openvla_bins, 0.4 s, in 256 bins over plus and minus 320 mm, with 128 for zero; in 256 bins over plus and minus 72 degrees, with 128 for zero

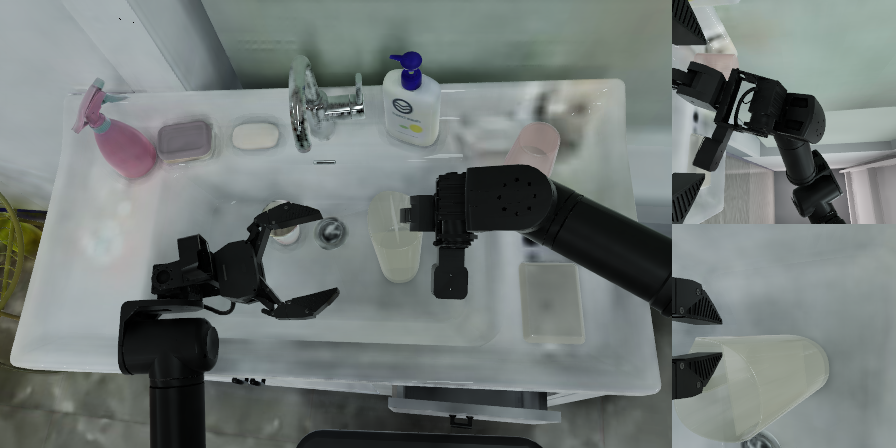R 155 -13 986, 1 1 100, -100 -1 1, 27. L 8 35 777, 97 -24 -6, 21 93 -31, 108. Camera 866, -14 -35 -93

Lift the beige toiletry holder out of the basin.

128 128 128 128 128 128 55 128 128 128 128 128 128 255
